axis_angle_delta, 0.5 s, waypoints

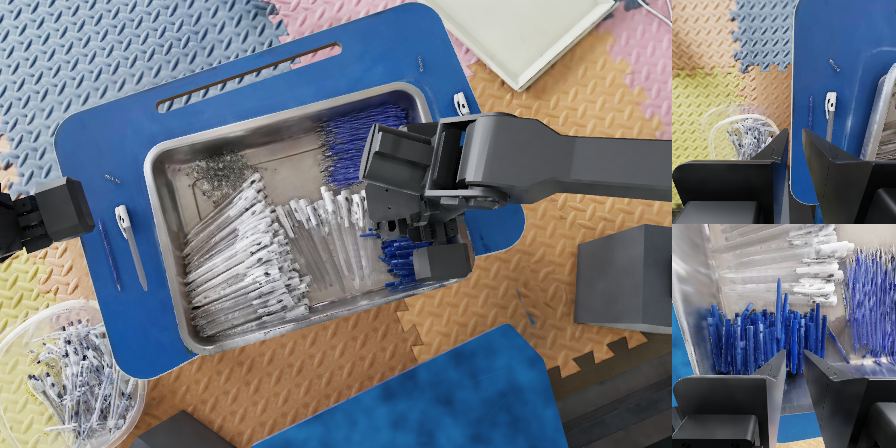R 223 -65 61, 4 16 -99, 97 -26 -1, 15. L 366 374 119, 14 0 -99, -5 -100 -1, 13. Camera 137 81 761, 16 -7 -98, -38 -92 0

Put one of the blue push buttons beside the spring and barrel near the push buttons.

right position: 0.3 0.2 -1.8; rotation: 0.01 0.68 -0.73 0.8; gripper: 1.5
left position: 0.0 0.0 0.0; rotation: 0.51 -0.53 -0.67 0.1; gripper: 1.3
